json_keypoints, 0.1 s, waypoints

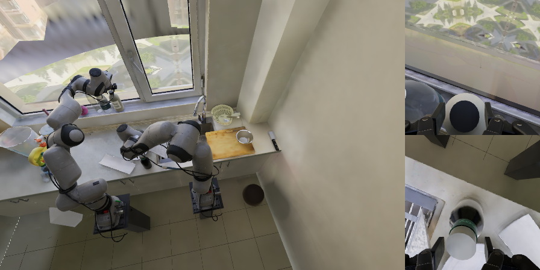R 288 84 197, 0 -1 -100, -39 92 -1, 56. L 843 291 382, 51 17 -85, 33 -94 1, 55. Camera -376 -274 1322, 56 -10 -82, -18 -98 0
{"right": {"points": [288.4, 84.8, 316.5, 302.9, 48.9, 196.8, 273.8, 118.6, 196.2]}, "left": {"points": [782.5, 271.0, 483.8, 855.6, 255.8, 382.6, 831.1, 326.4, 381.9]}}

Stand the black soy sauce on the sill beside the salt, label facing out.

{"right": {"points": [287.9, 84.2, 356.5, 304.7, 44.0, 236.7, 272.1, 123.4, 236.3]}, "left": {"points": [752.0, 266.6, 514.2, 825.9, 246.1, 412.5, 798.1, 327.4, 412.1]}}
